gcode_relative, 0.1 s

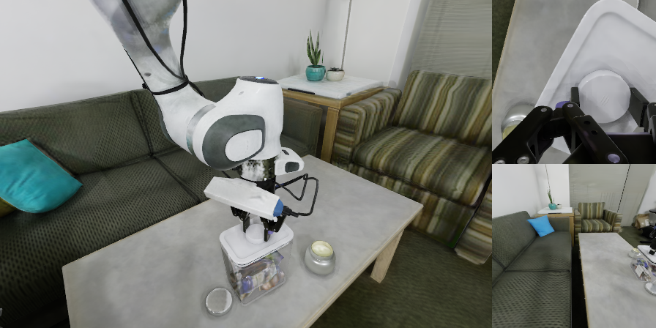R 626 -54 183, -1 1 -100, -20 98 1, 51. Camera 299 -319 606, 65 58 -49, 66 -75 -2

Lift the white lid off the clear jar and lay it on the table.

G91 G1 X0.8 Y-0.1 Z14.7 A0.0 B0.0 C0.0 S11.3
